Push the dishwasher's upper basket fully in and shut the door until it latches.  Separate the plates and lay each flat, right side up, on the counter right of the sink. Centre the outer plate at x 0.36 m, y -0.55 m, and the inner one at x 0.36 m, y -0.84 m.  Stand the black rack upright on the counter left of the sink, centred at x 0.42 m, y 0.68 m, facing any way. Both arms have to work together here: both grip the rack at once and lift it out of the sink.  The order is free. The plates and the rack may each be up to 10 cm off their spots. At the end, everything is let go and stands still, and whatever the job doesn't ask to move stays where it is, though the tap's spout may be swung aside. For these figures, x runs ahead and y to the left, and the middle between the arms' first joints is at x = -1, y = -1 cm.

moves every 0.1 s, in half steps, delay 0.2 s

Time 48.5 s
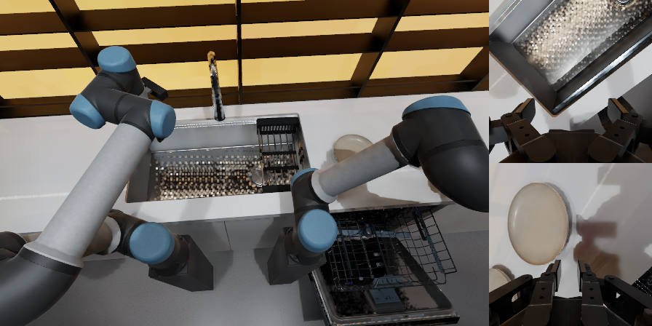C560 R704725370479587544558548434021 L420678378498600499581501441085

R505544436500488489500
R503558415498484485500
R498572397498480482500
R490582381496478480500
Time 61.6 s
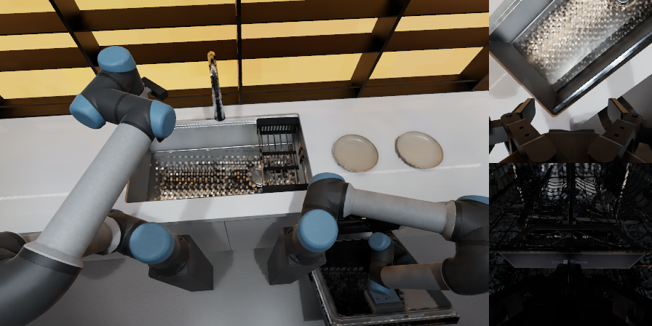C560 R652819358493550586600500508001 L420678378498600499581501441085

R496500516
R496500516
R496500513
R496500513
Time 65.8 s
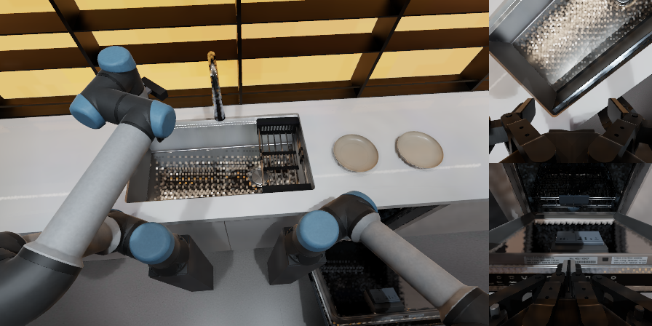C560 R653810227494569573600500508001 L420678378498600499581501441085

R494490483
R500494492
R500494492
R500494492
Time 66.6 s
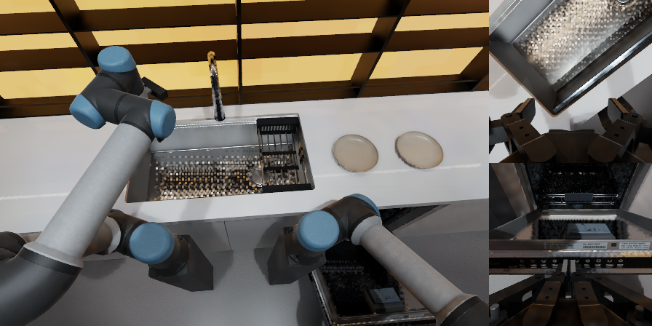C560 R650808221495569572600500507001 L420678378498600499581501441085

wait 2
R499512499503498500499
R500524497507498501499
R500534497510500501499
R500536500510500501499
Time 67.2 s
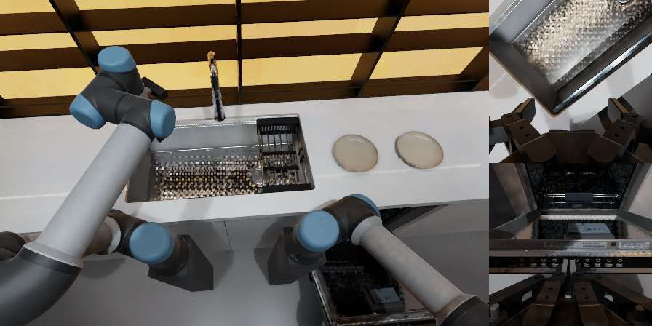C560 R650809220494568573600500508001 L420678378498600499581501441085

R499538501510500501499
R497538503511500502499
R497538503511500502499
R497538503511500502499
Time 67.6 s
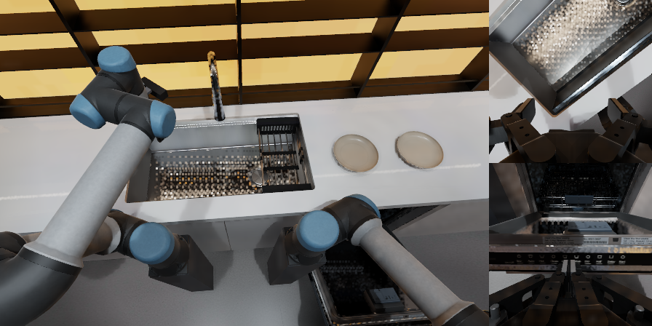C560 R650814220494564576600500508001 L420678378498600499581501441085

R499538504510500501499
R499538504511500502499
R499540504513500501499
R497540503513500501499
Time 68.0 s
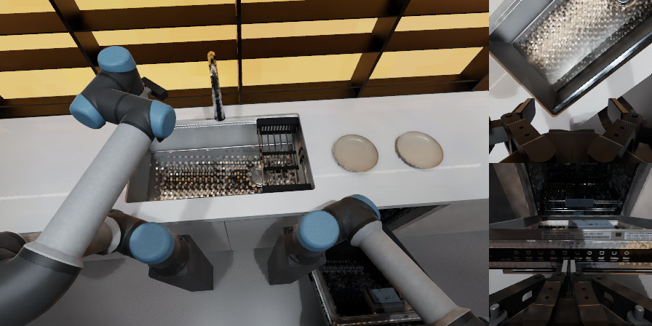C560 R650820219493559580600500508001 L420678378498600499581501441085

R496540504511500500499
R496538504510500501499
R499540504511500502499
R499538504511502502499
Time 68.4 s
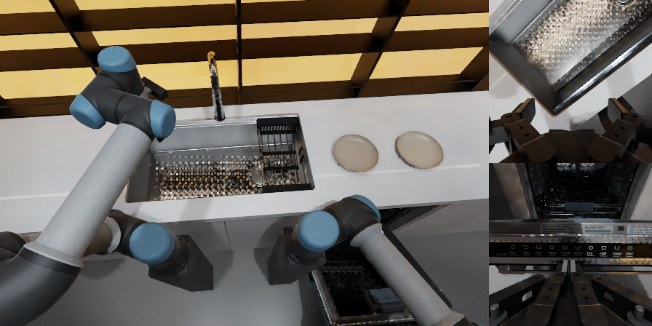C560 R650825218493555584600500509001 L420678378498600499581501441085

R499540504511502502499
R497538506511500502499
R497540506513500501499
R497540506513500501499
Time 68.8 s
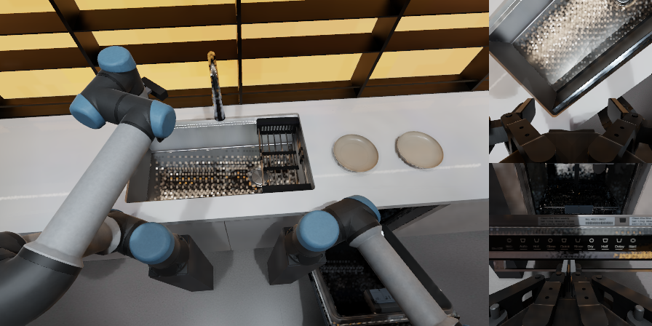C560 R651831218493549587600500508001 L420678378498600499581501441085

R497540506511500500499
R497540506510500501499
R497538506511500502499
R497540506511500502499
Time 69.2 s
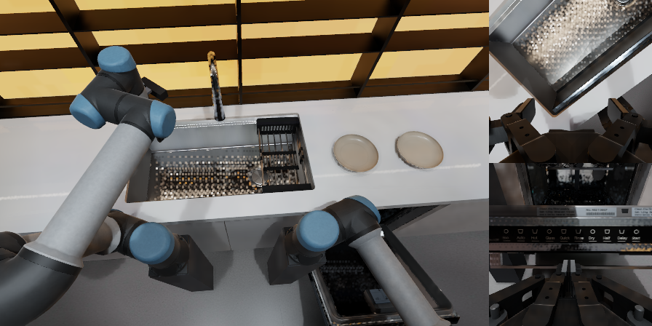C560 R651837217493544590600500508001 L420678378498600499581501441085

R497540506511500502499
R497540506511500502499
R497538506513500501499
R497538506513500501499
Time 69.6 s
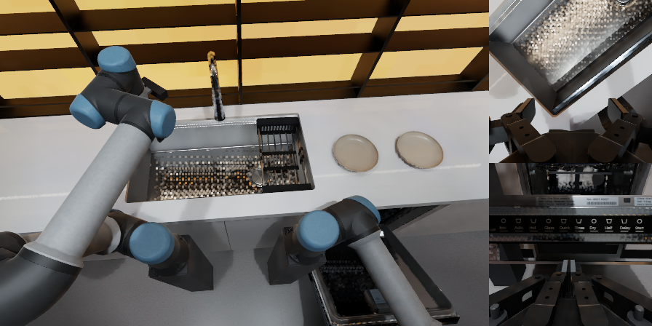C560 R651843216492538592600500508001 L420678378498600499581501441085

R496540507510500501499
R496540510507500501499
R496540513507500501499
R496540513507502501499
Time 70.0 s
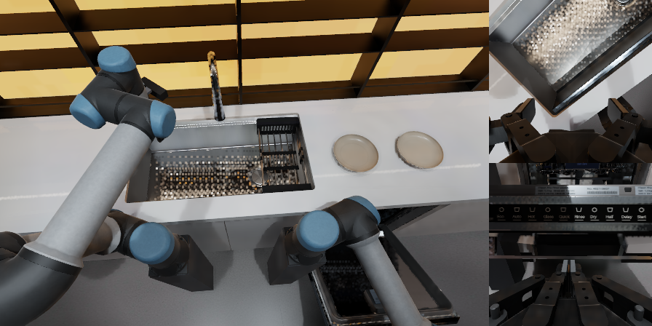C560 R651849216492532594600500509001 L420678378498600499581501441085

R496540513507502501499
R495540512507500501499
R496540513507500501499
R496536513507500501499
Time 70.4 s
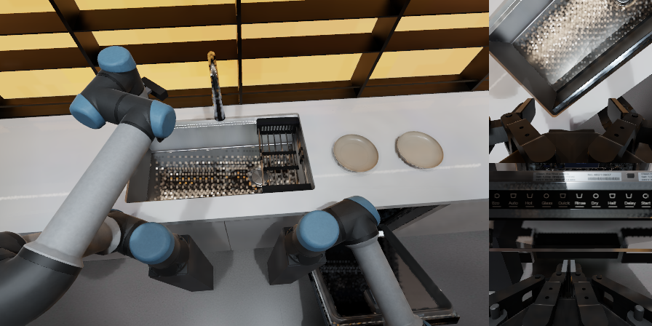C560 R651854216493530595600500508001 L420678378498600499581501441085

R497528524
R494520533
R494516541
R497512538
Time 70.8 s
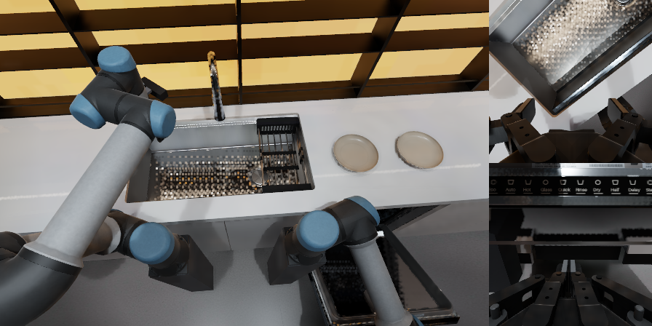C560 R650859218492527596600500508001 L420678378498600499581501441085

R498512537
R498510537
R500510535
R500498533
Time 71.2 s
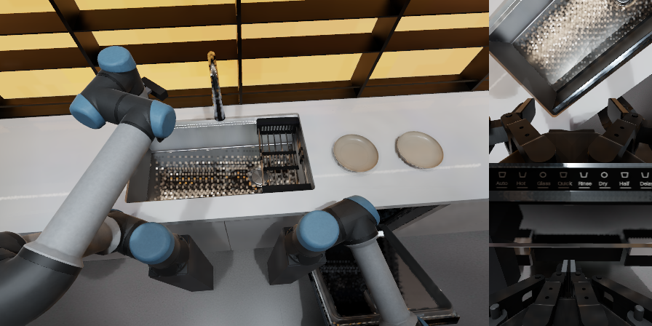C560 R649861224493527596600500508001 L420678378498600499581501441085

R500486530
R499482524
R502480521
R502476518
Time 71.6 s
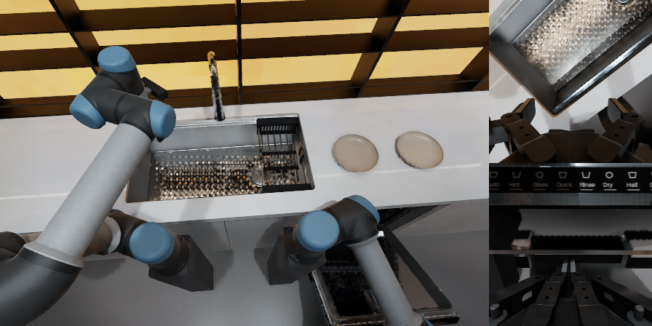C560 R649860229493527596600500508001 L420678378498600499581501441085

R502470521
R501470520
R501472520
R501472520
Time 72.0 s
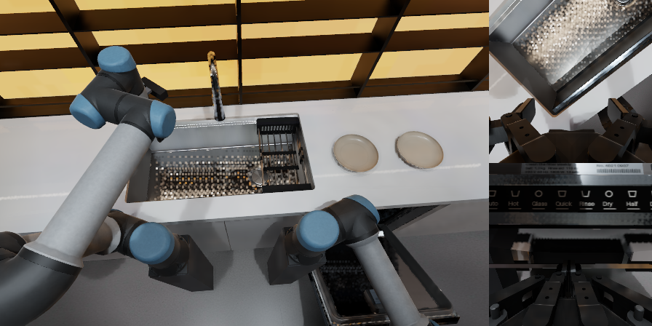C560 R649855232493527596600500508001 L420678378498600499581501441085

R501472523
R501474520499500501499
R501474520
R501474520
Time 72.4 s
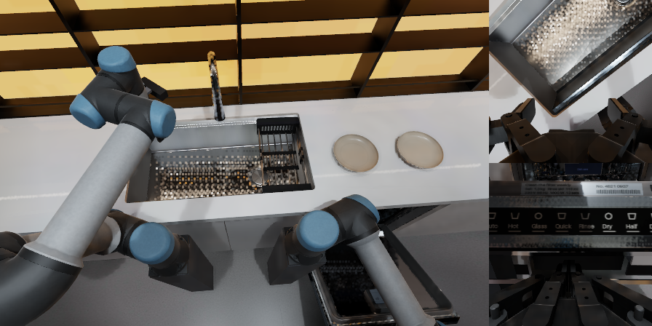C560 R649850235493527596600500508001 L420678378498600499581501441085

R499472524
R501470525500500500499
R501470525
R501470525
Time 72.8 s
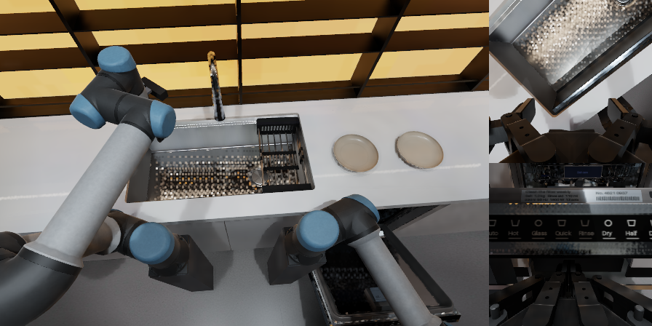C560 R648845238493528596600500508001 L420678378498600499581501441085

R501472525499498501499
R499472524
R499474524
R500474527
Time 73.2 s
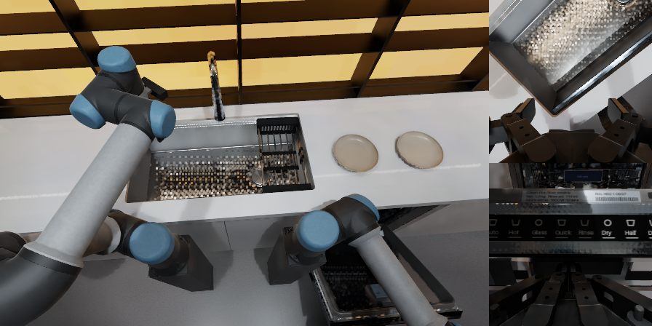C560 R648840241492529595600500508001 L420678378498600499581501441085

R501472528
R501472528
R501472528
R501472528
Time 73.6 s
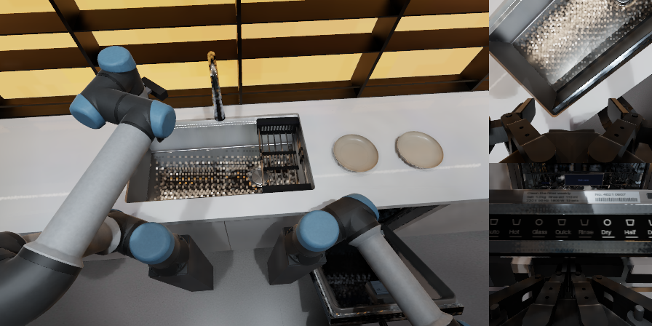C560 R648836244492529595600500508001 L420678378498600499581501441085

R500472530500500500499
R500474527
R500474527
R500476530
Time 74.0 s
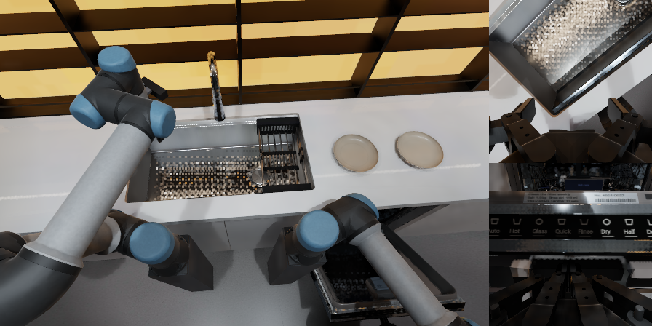C560 R648831248492530595600499508001 L420678378498600499581501441085

R500474530
R500474530499500501499
R498474531
R500474533
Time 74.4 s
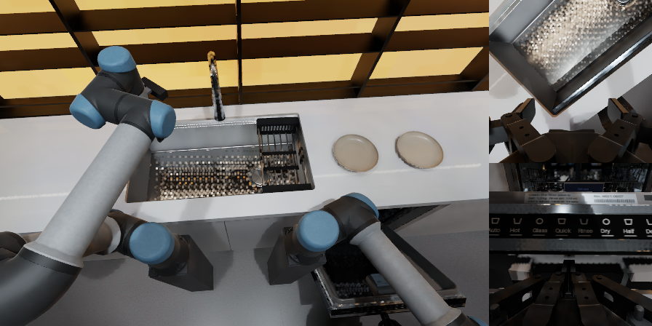C560 R647827251492530595600499508001 L420678378498600499581501441085

R500474533
R500476530
R500478530
R498478531
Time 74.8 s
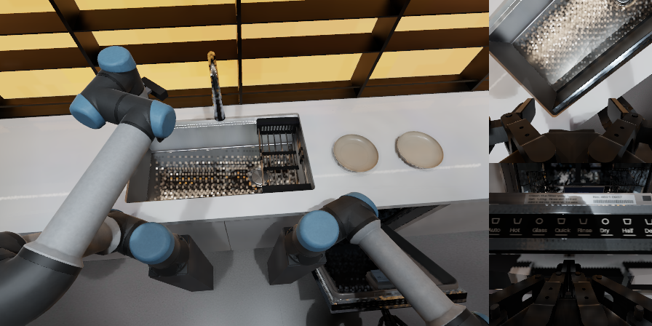C560 R647822255493531595600500508001 L420678378498600499581501441085

R498476534
R498476534499500501499
R498476534
R498476534
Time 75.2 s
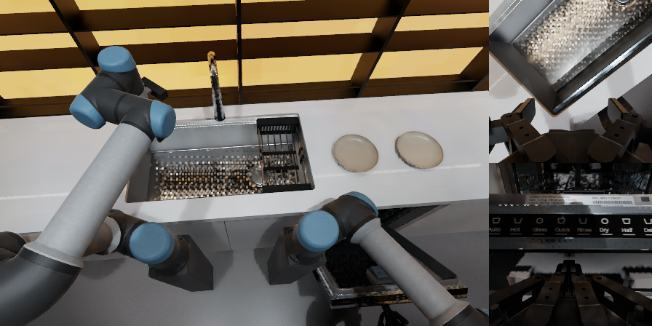C560 R647818259493532595600499508001 L420678378498600499581501441085

R498476534
R498478531
R498478531
R498478534
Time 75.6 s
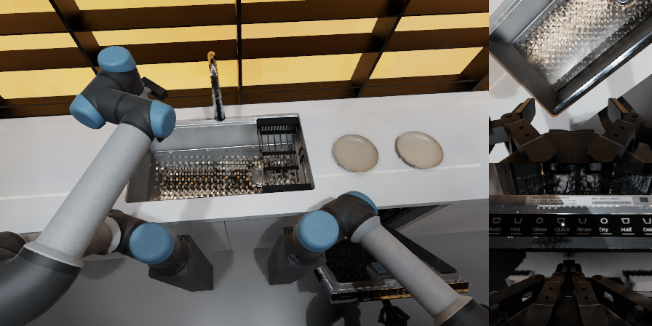C560 R646815263493532594600500508001 L420678378498600499581501441085

R498478534
R498478534
R498478534499500501499
R497478535
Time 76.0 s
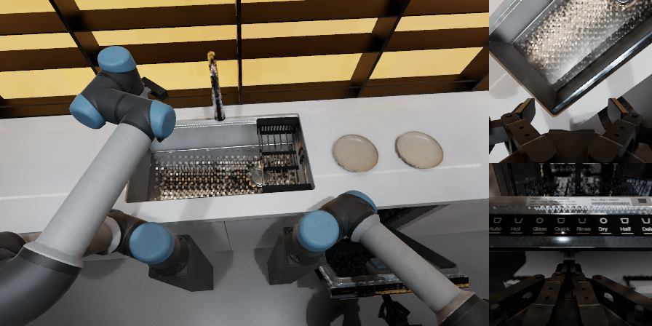C560 R646811268493532594600500508001 L420678378498600499581501441085

R497478535
R497480533
R497480533
R498482534
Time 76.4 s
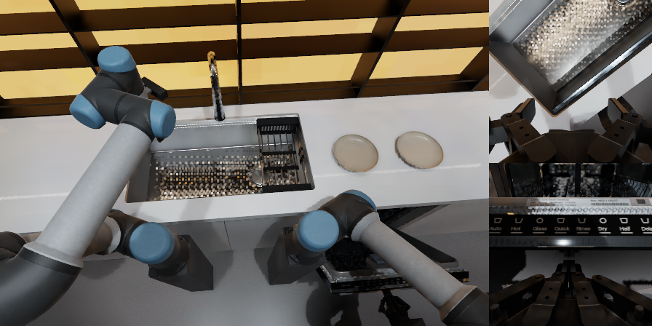C560 R646807272493534594600500508001 L420678378498600499581501441085

R497480535
R497480535500500500499
R497480535
R497482535
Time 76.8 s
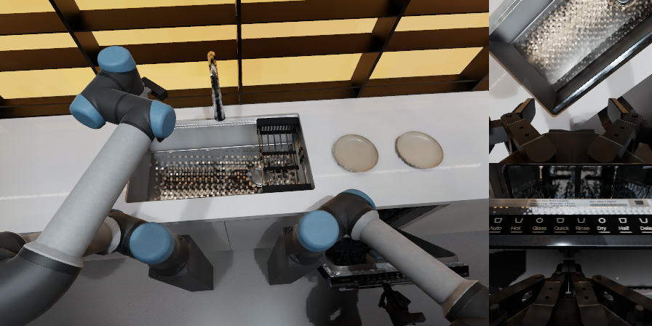C560 R645803277493534594600500508001 L420678378498600499581501441085

R496482537
R496482534
R497482535499498501499
R497484535
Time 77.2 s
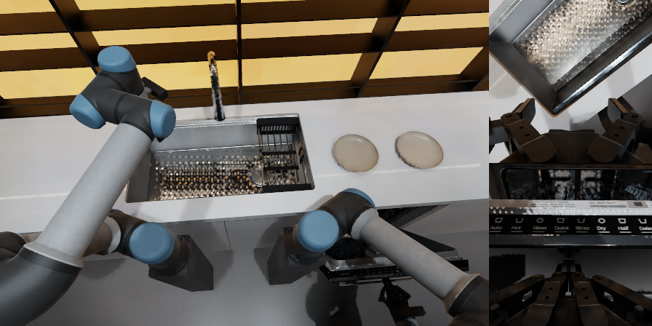C560 R645801282493534594600499508001 L420678378498600499581501441085

R497484538
R496484537
R494482538
R494482538
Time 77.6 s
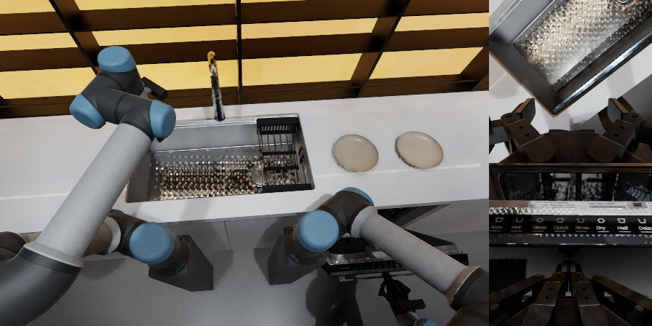C560 R645797287492535593600499508001 L420678378498600499581501441085

R496482537
R496484534
R496486534499500501499
R496486537
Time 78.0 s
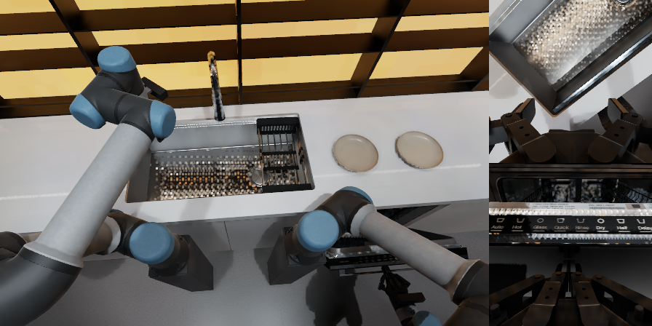C560 R644794293492535593600499508001 L420678378498600499581501441085

R494486538
R494486538
R496486537
R496486537
